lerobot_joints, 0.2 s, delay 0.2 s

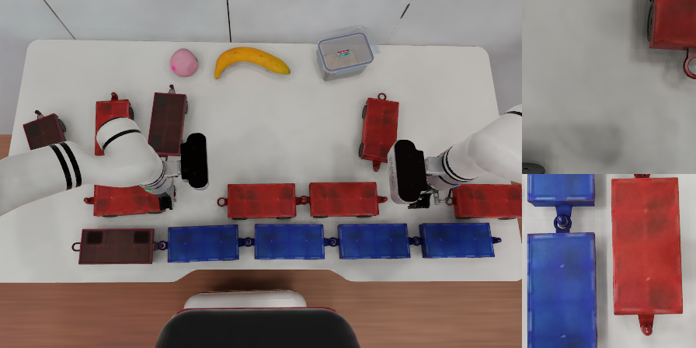R joints 39 63 -136 -85 -99 -70 122, 306 -334 113, 0 0 -100, 100 0 0, 35. L joints -61 -90 155 72 104 61 207, 321 160 39, 1 0 -100, -100 -6 -1, 21. Camera 149 -8 858, 25 -3 -97, -2 -100 3
{"right_j1.pos": 38.9, "right_j2.pos": 62.7, "right_j3.pos": -136.0, "right_j4.pos": -85.3, "right_j5.pos": -98.6, "right_j6.pos": -70.5, "right_j7.pos": 121.7, "right_grip.pos": 55, "left_j1.pos": -61.0, "left_j2.pos": -90.1, "left_j3.pos": 155.4, "left_j4.pos": 71.9, "left_j5.pos": 103.9, "left_j6.pos": 61.4, "left_j7.pos": 206.8, "left_grip.pos": 32}

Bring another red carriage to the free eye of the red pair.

{"right_j1.pos": 38.9, "right_j2.pos": 62.7, "right_j3.pos": -136.0, "right_j4.pos": -85.3, "right_j5.pos": -98.6, "right_j6.pos": -70.5, "right_j7.pos": 121.7, "right_grip.pos": 56, "left_j1.pos": -62.9, "left_j2.pos": -86.0, "left_j3.pos": 153.4, "left_j4.pos": 76.9, "left_j5.pos": 101.5, "left_j6.pos": 64.9, "left_j7.pos": 204.1, "left_grip.pos": 0}
